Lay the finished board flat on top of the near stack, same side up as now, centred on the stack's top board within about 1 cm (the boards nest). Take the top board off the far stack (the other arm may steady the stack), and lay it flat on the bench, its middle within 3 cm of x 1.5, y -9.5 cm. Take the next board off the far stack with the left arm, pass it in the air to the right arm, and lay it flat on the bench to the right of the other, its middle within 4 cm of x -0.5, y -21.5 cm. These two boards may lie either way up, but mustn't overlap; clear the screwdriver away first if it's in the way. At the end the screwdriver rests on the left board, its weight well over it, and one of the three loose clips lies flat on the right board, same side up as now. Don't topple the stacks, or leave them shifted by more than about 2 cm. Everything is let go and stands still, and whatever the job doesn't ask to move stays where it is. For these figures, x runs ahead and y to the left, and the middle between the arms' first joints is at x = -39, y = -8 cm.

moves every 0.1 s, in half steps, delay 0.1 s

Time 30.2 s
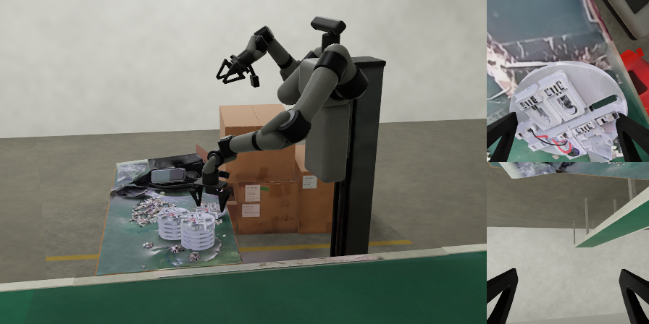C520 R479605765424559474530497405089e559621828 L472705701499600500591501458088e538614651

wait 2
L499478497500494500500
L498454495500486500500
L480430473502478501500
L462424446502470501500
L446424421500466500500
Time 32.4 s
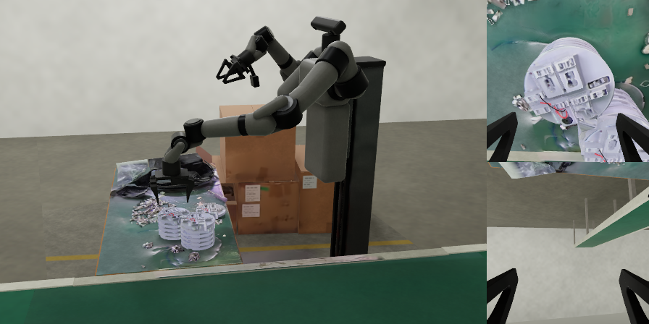C520 R479605765424559474530497405089e559621828 L445682661500600499598500518088e532604652

L499510502
L499512502
L497512501
L497514501
L496510505
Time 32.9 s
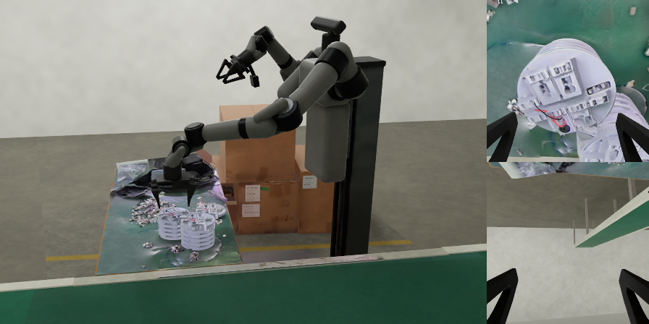C520 R479605765424559474530497405089e559621828 L446685660500600499598500518088e532606652

L495502507
L494498504
L493496502
L494496504
L495498502
L497498503
L497498503
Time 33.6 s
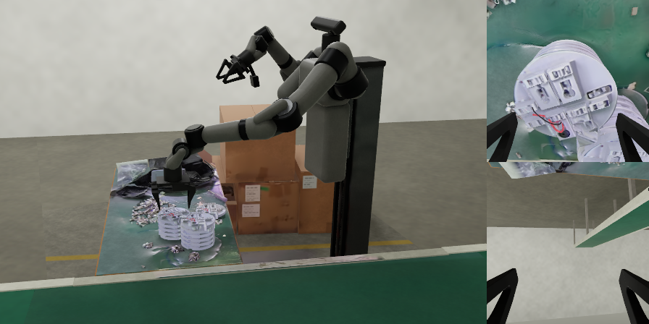C520 R479605765424559474530497405089e559621828 L446686661500600499598500517088e532606653

hold
Re500500500
R493502502498502499500e498502499
R485504505494506498500e496502501
R475506510493510495500e494504500
R467508514491512495500e489506500
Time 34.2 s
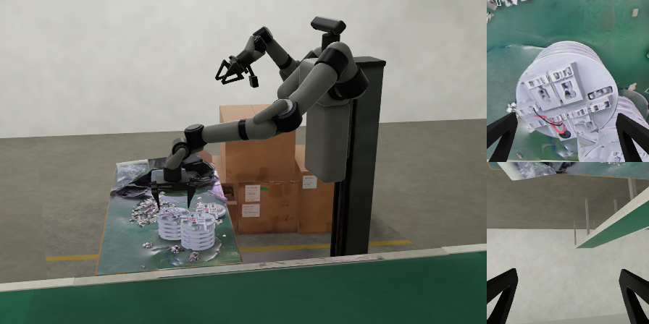C520 R477606766425560474528494404089e558622828 L446686661500600499598500517088e532607653

R460512515489516494500e487508500
R455514518487518495500e488510498
R451518523486520493500e488512498
R449524522484522490500e486512497
R447528523484524490500e482512498
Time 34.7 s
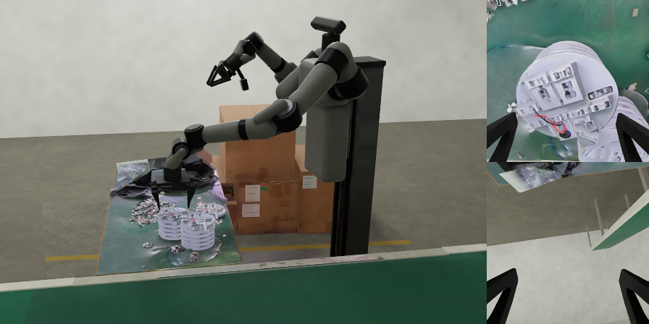C520 R466612770426564478512481403089e555624827 L446686661500600499598500517088e532607653

R445536522483526488500e482514496
R446542521484526486500e479514494
R447548517484526486500e477516494
R448552513485528484500e477516494
R452560510485528482500e475516493
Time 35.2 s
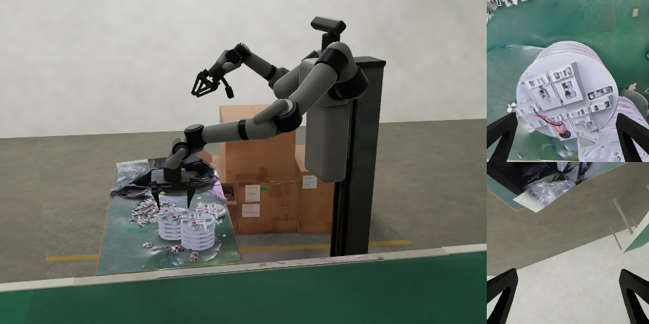C520 R452625774431571485486466407089e549627826 L446686661500600499598500517088e532607653

R456562505487526483500e476516491
R462568499488526481500e476518491
R469570493489524479500e474518489
R476572485490524479500e474518489
R480572480490524479500e475516487
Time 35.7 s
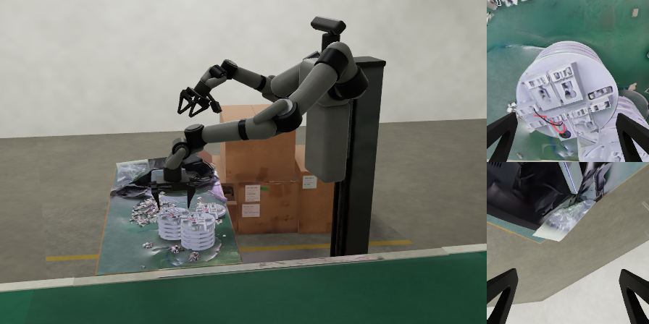C520 R444642774442581490461462416089e544631824 L446686661500600499598500517088e532607653

R489574471493522478500e473516486
R497572467493520478500e474514484
R504566459495518479500e475514482
R512564455495518479500e475514482
R519560449497514480500e475512482
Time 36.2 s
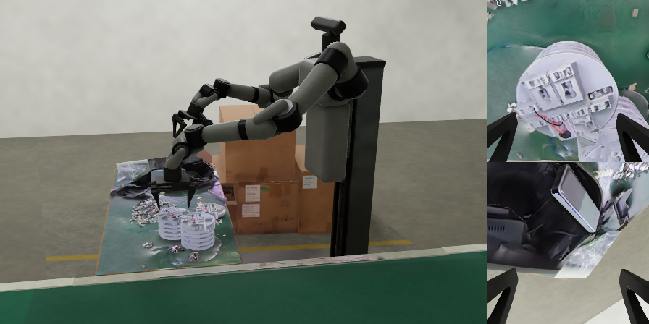C520 R444663765459591494439468428089e537635820 L446686661500600499598500517088e532607653

R525556449499512480500e475510480
R530550447499512480500e477508481
R535544445500512483500e477508481
R541538445500510483500e479506482
R545532446500508483500e481504482
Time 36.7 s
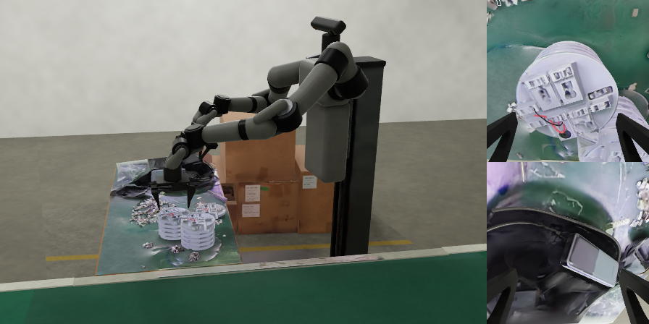C520 R454680750478598497425481436089e532637816 L446686661500600499598500517088e532607653

R544528448501506485500e481504482
R548524451503504486500e483504483
R548518456502504488500e485502484
R547514458502504490500e486500486
R546510461502502490500e486500486
